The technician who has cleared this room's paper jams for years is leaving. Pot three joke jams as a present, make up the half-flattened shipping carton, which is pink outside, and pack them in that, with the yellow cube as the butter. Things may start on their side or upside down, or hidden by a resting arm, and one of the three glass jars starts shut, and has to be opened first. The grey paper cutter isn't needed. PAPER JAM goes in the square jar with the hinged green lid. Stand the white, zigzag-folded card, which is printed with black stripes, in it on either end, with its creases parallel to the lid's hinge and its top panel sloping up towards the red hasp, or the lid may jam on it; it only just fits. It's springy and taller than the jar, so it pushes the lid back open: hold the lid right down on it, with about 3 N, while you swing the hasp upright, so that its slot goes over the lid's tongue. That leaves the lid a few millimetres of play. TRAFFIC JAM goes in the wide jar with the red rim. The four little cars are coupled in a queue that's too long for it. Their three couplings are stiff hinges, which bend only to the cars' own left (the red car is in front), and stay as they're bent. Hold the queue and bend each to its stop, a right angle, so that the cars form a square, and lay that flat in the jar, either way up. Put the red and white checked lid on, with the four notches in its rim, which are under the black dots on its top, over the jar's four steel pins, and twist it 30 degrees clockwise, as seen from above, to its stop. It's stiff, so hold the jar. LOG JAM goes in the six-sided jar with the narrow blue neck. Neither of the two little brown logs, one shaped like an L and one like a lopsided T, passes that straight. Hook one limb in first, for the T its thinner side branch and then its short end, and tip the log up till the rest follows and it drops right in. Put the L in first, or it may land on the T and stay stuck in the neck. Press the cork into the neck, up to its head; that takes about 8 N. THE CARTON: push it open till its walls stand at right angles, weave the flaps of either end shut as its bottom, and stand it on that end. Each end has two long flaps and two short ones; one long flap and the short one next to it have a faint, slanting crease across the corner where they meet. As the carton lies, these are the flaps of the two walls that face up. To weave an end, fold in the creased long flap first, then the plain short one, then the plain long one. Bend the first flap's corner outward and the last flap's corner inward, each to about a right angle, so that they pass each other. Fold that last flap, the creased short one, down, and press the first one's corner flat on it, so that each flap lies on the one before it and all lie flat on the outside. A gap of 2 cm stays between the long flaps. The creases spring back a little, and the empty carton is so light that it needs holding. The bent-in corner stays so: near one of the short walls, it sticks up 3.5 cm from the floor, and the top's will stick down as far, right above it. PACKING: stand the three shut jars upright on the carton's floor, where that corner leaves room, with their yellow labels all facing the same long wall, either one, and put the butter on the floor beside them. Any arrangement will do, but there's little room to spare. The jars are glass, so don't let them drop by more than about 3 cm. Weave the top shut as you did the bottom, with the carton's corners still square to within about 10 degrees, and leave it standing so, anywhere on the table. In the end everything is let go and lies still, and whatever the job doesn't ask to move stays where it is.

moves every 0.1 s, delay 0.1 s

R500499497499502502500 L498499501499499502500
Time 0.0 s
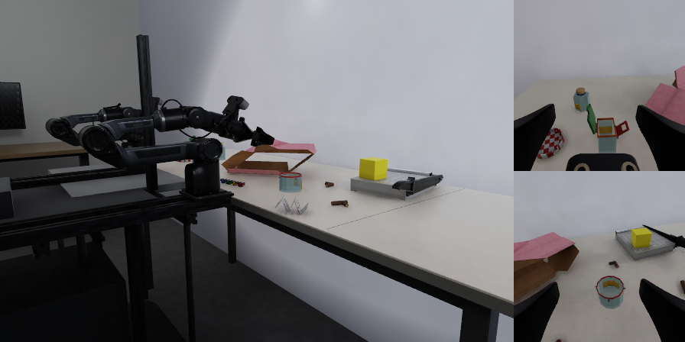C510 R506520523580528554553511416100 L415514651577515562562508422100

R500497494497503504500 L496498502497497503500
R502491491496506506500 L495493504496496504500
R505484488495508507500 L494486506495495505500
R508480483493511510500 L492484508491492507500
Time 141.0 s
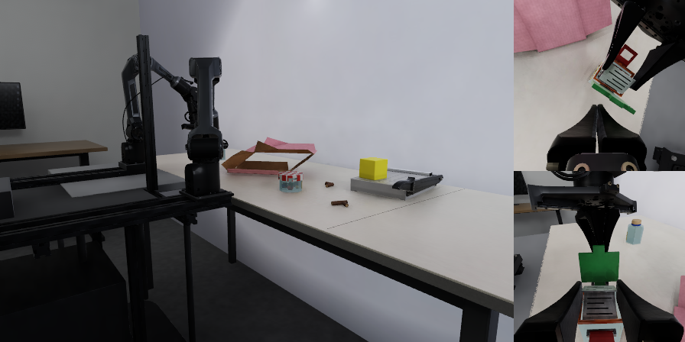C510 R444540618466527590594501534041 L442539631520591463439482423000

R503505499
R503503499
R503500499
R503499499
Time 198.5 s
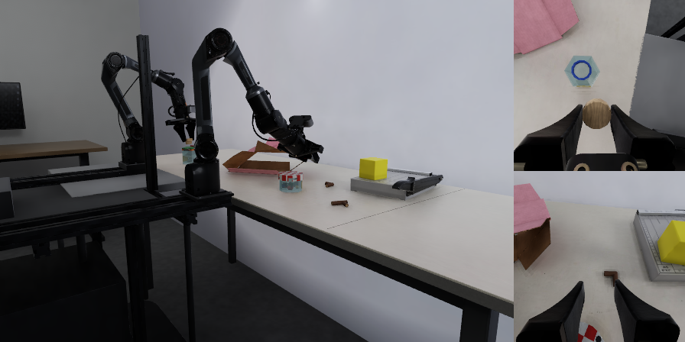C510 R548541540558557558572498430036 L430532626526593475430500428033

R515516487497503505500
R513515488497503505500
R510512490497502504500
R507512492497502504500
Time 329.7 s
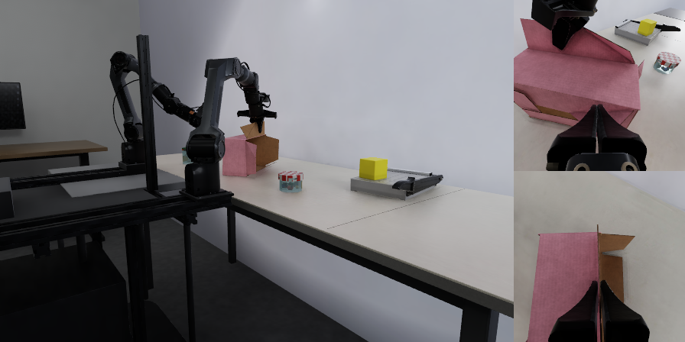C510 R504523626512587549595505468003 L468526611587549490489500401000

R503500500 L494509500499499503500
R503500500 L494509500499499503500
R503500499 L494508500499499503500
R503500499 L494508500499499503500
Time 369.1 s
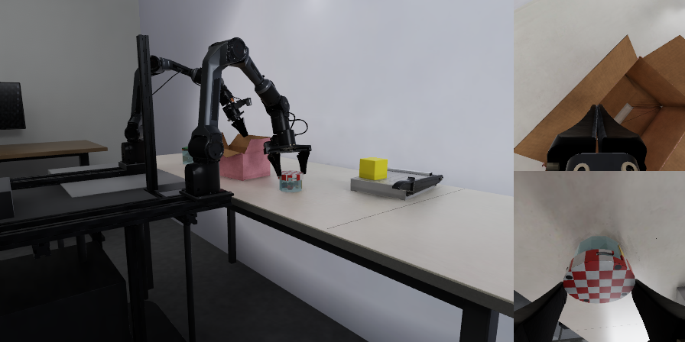C510 R528550531512594469593500536081 L488526616550587496495498400000

R497479509508512493490 L475484518500495498500
R497479509509514493490 L474484519500494497500
R497478510510515493490 L470484520500494497500
R497479510509514494490 L471486519500494497500
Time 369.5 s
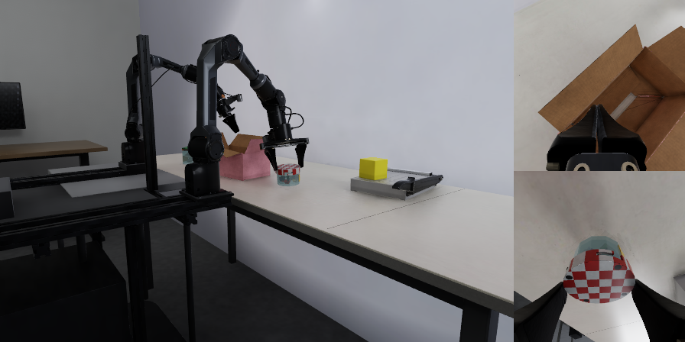C510 R526545534515596475597491523081 L478522621551586499500499400000

R496476512511515494490 L474485519500494496500
R495473514513517493490 L474486518500494496500
R495470517515520492490 L477487516501495496500
R495469518516521493490 L481489514501496496500
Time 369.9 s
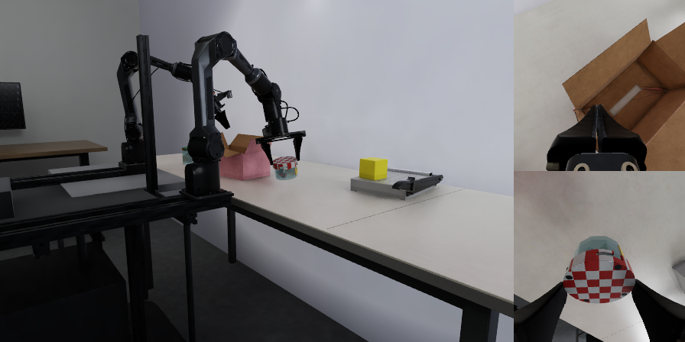C510 R523540538517597483599484505081 L469518626554584503506499400000

R495469519517521494490 L489492509500497497500
R495468519518521494490 L495494506
R494468520518521495490 L499495504
R494467520518521496490 L500496503
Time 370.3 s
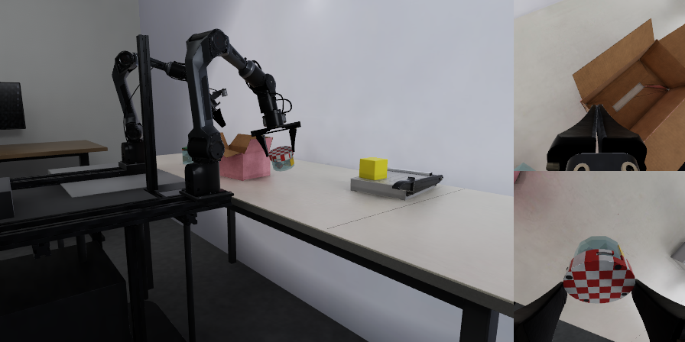C510 R520534543519598495596480480081 L466517628555584504508499400000

R494467520518521497490 L500496503
R494467520518521497490 L499496503
R493467521519520498490 L499496503
R493466522519520499490 L500496503
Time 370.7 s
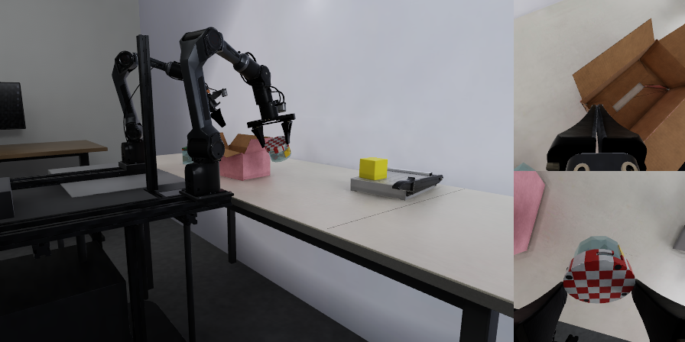C510 R516527549520598506589484456081 L466517628555584504508499400000

R492466522519520500490 L500496503
R491466523519520501490 L500496503
R490466523519520503490 L500496503
R490466523519520504490 L500496503
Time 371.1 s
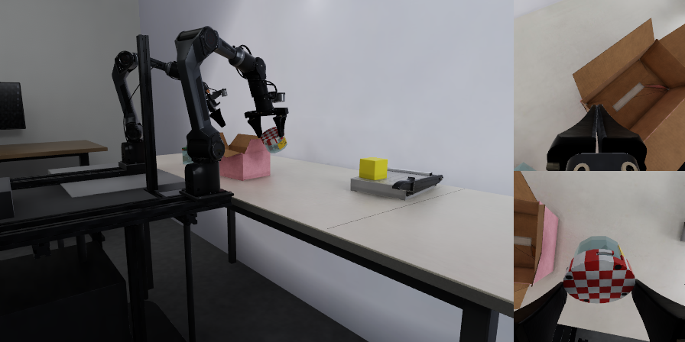C510 R512520556520596518577496436081 L466517628555584504508499400000

R489467524519520505490 L500496503
R488467524518520506490 L500496502
R487468525518519507490 L501497501
R486468526517519508490 L501498500
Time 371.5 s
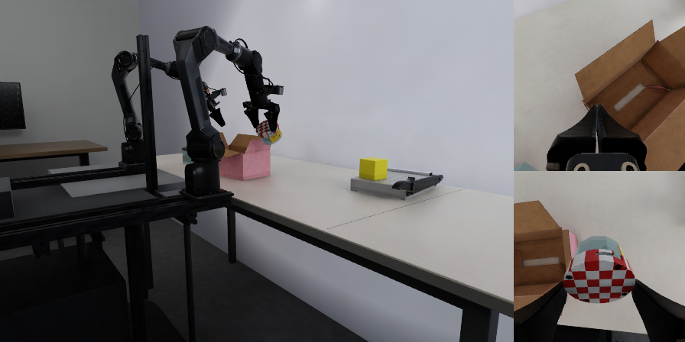C510 R507515563518594529561513421081 L466516629555583504509499400000

R484470527516519509490
R483472528516519511490
R482477529514519513490
R482481530512518514490
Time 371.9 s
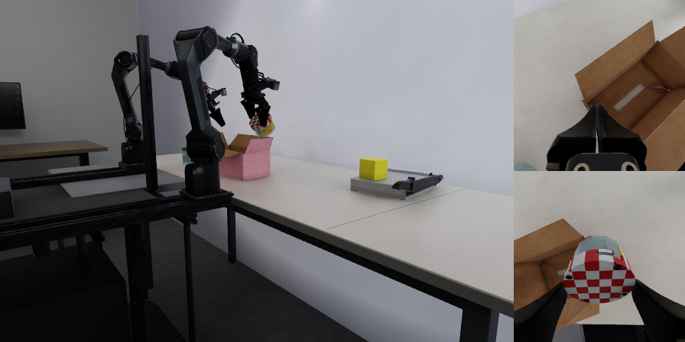C510 R501509571514591538540530413081 L466516629555583504509499400000

R481485530510518515490
R481487530509518516490
R481490529507518516490
R482492529505518516490
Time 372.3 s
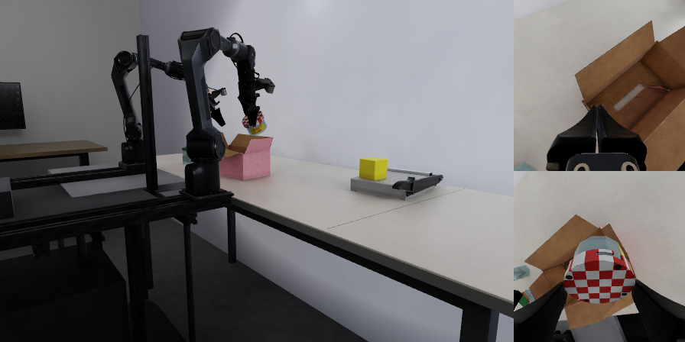C510 R494509580505591542516540410081 L466516629556583504509499400000

R482494529504518516490
R482495528503518516490
R483496527502518516490
R483497527502519517490
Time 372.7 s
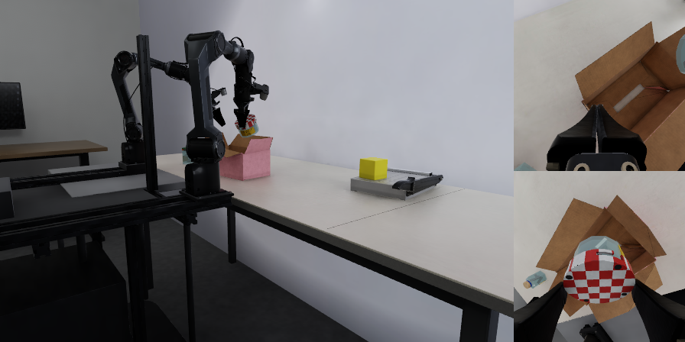C510 R487511588497591541490540409081 L466516629556583504509499400000

R484498527501519516490
R484498527500519516490
R484498527500519516490
R484498526499519516490
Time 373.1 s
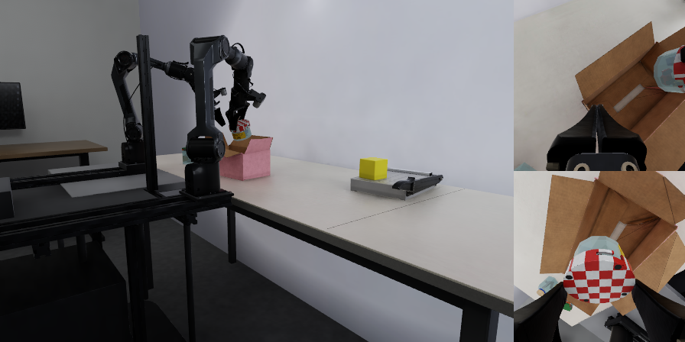C510 R481515596489592539464533413081 L466516629556583504509499400000

R485498525499518515490
R486497523499517514490
R490495519500513511490
R492493516500511509490
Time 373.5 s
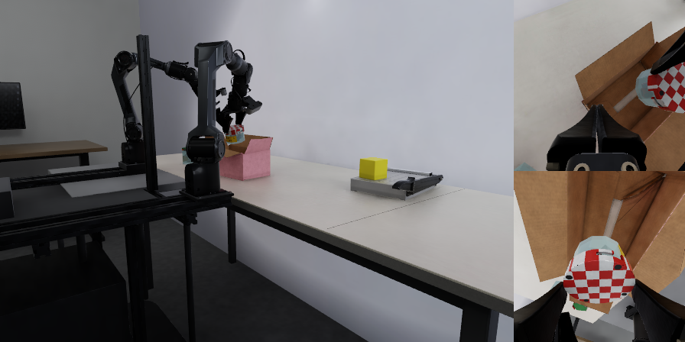C510 R476519602483591537444522420081 L466516629556583504509499400000

R493492515500509507490
R494491513500508506490
R495491512501507506490
R496490510501506505490
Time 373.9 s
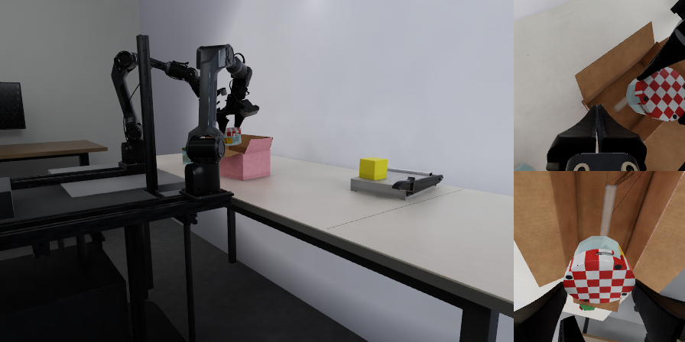C510 R474521605480591536436516424081 L466516629556583504509499400000

R496490510502506505490
R496490510501506505490
R496490510501506504490
R498489508502504503490
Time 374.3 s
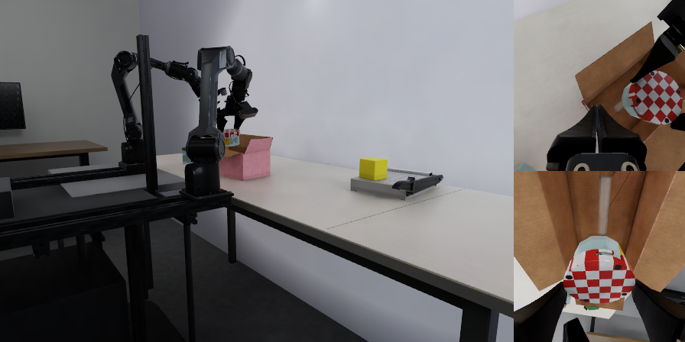C510 R473522607478591535431511429081 L466516629556583504509499400000

R499488506503502502490
R500487505503501501490
R501487504503501501490
R501487504503501500490
